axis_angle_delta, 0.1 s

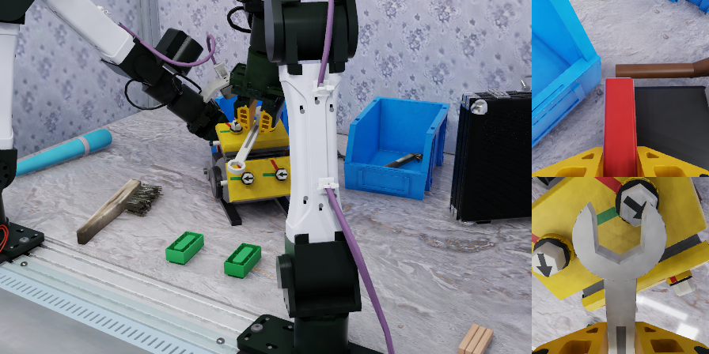R 283 -35 169, 9 23 -97, 31 -93 -19, 14. L 417 111 86, 56 -51 -65, -68 -73 0, 16. Camera -575 -594 513, 78 49 -39, 53 -85 -1

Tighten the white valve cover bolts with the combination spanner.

right position: 0.8 -0.6 0.9; rotation: 0.00 -0.75 -0.66 1.5; gripper: 0.0
left position: 0.0 0.0 0.0; gripper: 0.0
